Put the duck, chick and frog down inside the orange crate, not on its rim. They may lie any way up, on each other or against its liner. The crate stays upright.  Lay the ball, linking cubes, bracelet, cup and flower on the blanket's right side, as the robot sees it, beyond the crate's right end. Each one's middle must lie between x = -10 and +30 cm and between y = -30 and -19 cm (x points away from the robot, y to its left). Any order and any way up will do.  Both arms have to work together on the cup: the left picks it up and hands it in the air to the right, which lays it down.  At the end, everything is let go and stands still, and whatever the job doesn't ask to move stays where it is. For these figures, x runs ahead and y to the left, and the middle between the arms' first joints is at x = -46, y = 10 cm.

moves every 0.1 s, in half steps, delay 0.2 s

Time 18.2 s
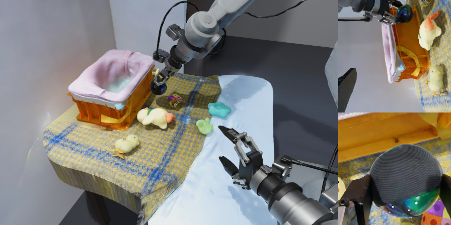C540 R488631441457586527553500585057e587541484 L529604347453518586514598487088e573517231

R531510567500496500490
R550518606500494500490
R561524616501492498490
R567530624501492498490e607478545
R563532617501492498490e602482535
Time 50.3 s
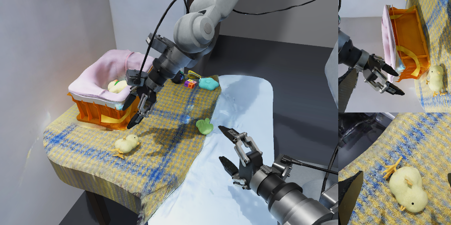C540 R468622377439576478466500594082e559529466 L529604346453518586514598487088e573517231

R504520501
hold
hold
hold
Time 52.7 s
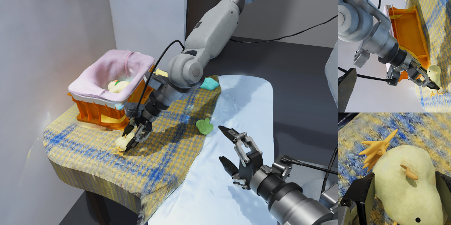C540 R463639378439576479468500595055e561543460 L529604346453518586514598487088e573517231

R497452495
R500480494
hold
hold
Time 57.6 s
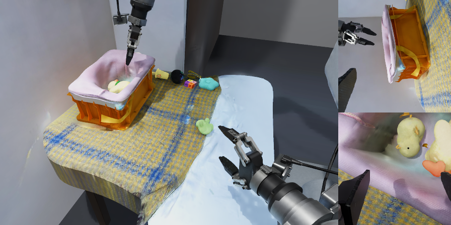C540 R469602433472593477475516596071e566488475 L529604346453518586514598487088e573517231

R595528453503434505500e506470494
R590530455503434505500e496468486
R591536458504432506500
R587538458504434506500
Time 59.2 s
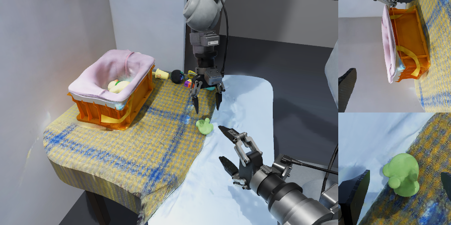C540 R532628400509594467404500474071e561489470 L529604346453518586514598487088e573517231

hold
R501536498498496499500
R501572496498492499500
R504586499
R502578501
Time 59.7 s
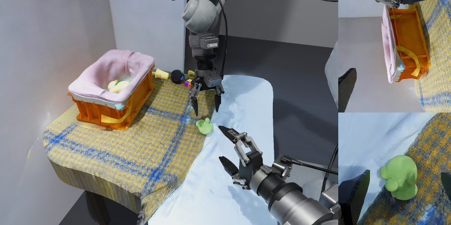C540 R531635399510594466404500471071e559493469 L529604346453518586514598487088e573517231

R501558503e496554501
R502542501e501544504
R499520496500502500460
R499506496500502500460
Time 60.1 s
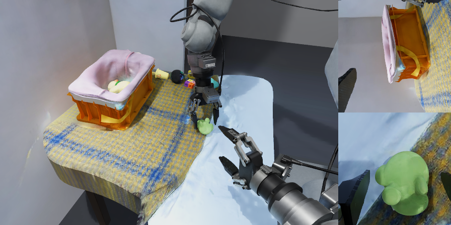C540 R532647400511594467405500470071e556502467 L529604346453518586514598487088e573517231

R499500496499500502460
R499500496500500500460
R503500497500500500460
R501500498500500500460
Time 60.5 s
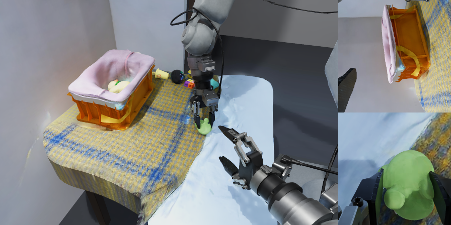C540 R532648400510594467404500471044e556504467 L529604346453518586514598487088e573517231

R501492498
R501484498
R501458498
R499440496
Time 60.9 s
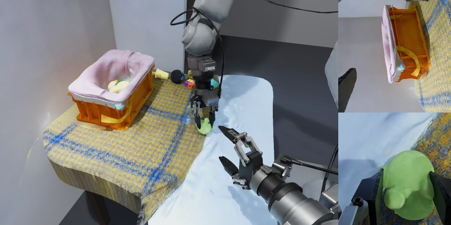C540 R532647400510594467404500470044e557503468 L529604346453518586514598487088e573517231

R497430495
R499430496e526462525
R499458496e519482519
R498484493
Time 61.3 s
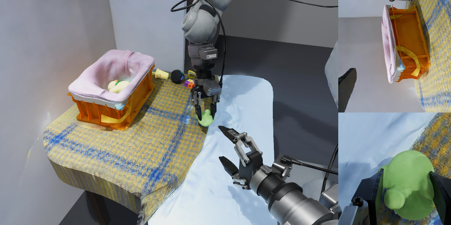C540 R532635400510594468404500471044e559497470 L529604346453518586514598487088e573517231

R504498495
R503498497
hold
hold
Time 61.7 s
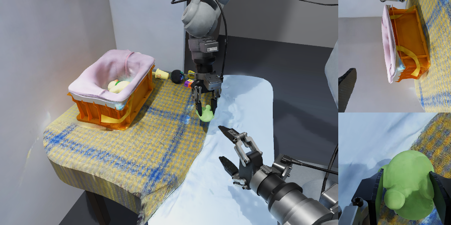C540 R532633399510594467404500471044e562494472 L529604346453518586514598487088e573517231

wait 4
R470482514501516498490
R443464528501530498490
R408444544500552500490
R401434548501566498490
R403434547503572497490e545498542
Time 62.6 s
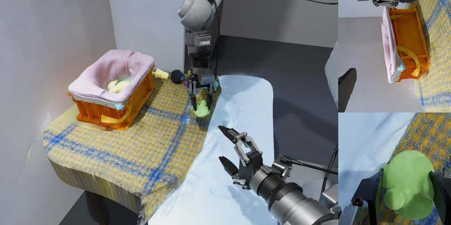C540 R523626404505594465400502491044e565493475 L529604346453518586514598487088e573517231

R411438541503572497490e539502536
R420444533501572498490
R424448534503570499490
R426450533501570496490
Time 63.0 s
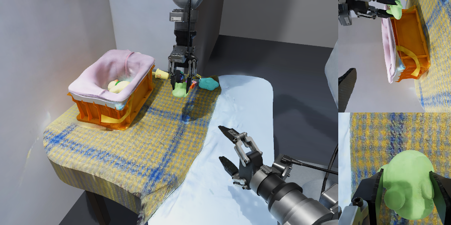C540 R504613414489595470413505549044e572492482 L529604346453518586514598487088e573517231

R429452532501570496490e495468488
R428458534501572496490e479440468
R427458544507570498490
R425462550507570498490
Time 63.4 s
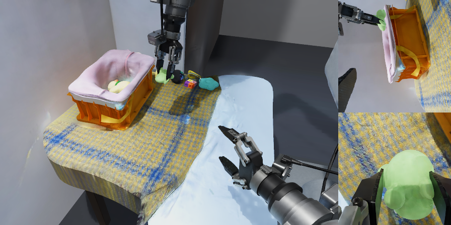C540 R491605418480595477444508582044e572489481 L529604346453518586514598487088e573517231

R426464541504570495490e468466456
R416466540503570497490e457466444
R410468551507570498490
R408484557505572497490
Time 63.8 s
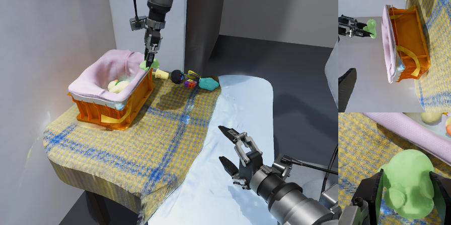C540 R477597426475597491492507599044e566483473 L529604346453518586514598487088e573517231

R401496554503572497490
R408542552503572497490e452666487
R416584532497574497490
R451624516496554494490
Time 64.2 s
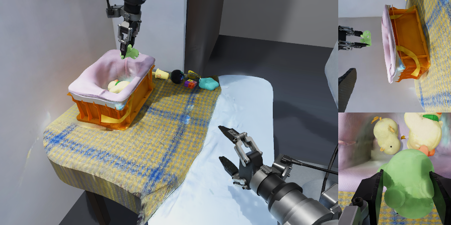C540 R458596438477597509542502591044e556492464 L529604346453518586514598487088e573517231

R472634510497536497490
R493618517501520498490e493612464
R501596509501508498490e504602476
R505570491494504498490
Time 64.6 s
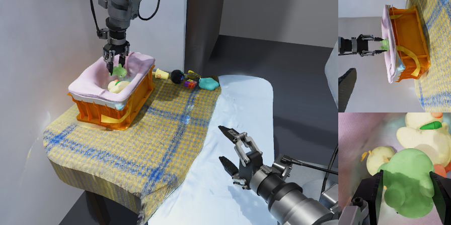C540 R450619441481597515564500577044e549516455 L529604346453518586514598487088e573517231

R504552495
R502534501
R503530503e507540490
R503520503501502498514e508538494
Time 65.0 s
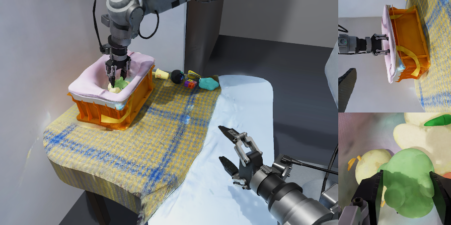C540 R451630439482597513566502576044e550527452 L529604346453518586514598487088e573517231

R507516492496504499513
R503508497498500499511
R503506499
R503506499
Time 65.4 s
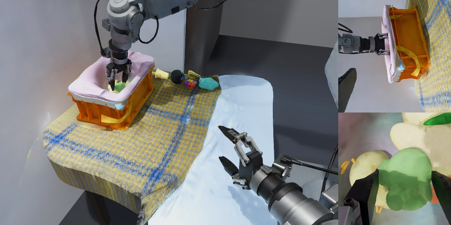C540 R451632440482597513566502575055e550531451 L529604346453518586514598487088e573517231

R502504501
R503504499
R503504499
R503504499
R503504499
R503504499
R503504499
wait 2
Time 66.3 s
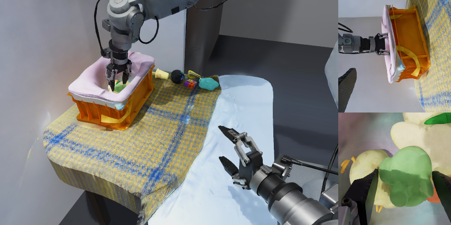C540 R451632440482598513566502576055e550531451 L529604346453518586514598487088e573517231

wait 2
R501466503500500500505
R501432503500500500505
R494386500502494507506
R496366494503486509500e523462558
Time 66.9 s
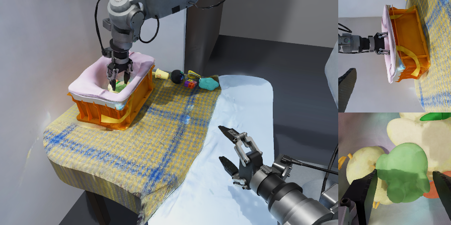C540 R452624441483598514566501575059e553528456 L529604346453518586514598487088e573517231

R506372487507462517514e547466584
R514388477510444526513
R542418474514438530520
R562438463514436528513
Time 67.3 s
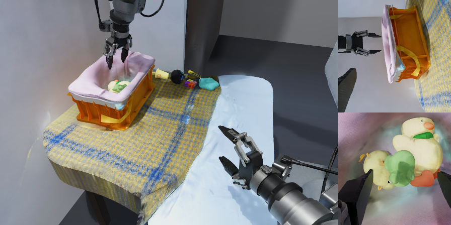C540 R453603441469594514548503587071e560522468 L529604346453518586514598487088e573517231

R574466461510448520513
R571482462506462514508
R544494474504480508505e533478527
R521502486502494501500e508480509
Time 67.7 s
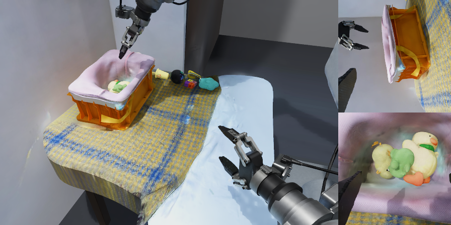C540 R464594436450586507515501599088e574518484 L529604346453518586514598487088e573517231

R504496495
R500496500
R500500500
hold
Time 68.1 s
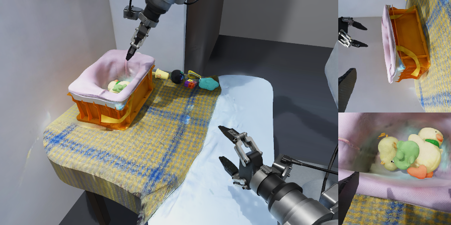C540 R467595435450586507513500599089e577516486 L529604346453518586514598487088e573517231

hold
hold
hold
hold
